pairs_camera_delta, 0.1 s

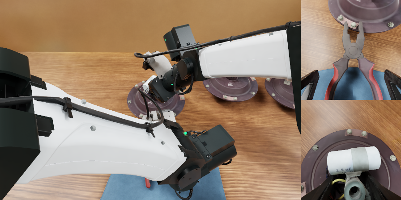R 17 -30 624, -43 21 88, 69 -56 47, 38. L 21 115 523, -17 -4 98, 97 -17 17, 92. Camera 531, -1 -67 -74

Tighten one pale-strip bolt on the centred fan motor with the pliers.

R: position x=+0 y=+0 z=+0 rotation rx=+0.0 ry=+0.0 rz=-0.1 grip=-7 | L: position x=+0 y=+0 z=+0 rotation rx=+0.0 ry=+0.0 rz=+0.0 grip=+1
